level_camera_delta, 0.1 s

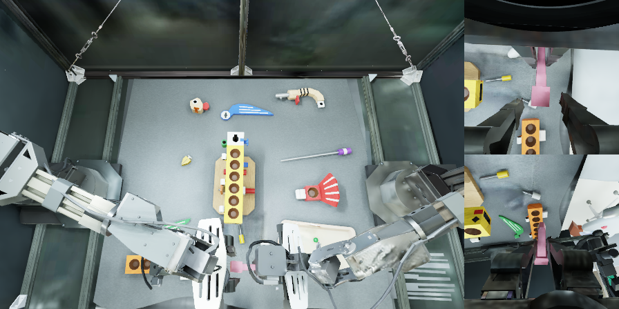R 53 630 -44, -66 74 -10, 0 -13 -99, 11. L 0 602 -41, 32 93 -15, 2 -16 -99, 38. Camera 828, 0 95 32, 100 0 0

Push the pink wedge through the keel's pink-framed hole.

R500500500500500500489 L504512500501500501501
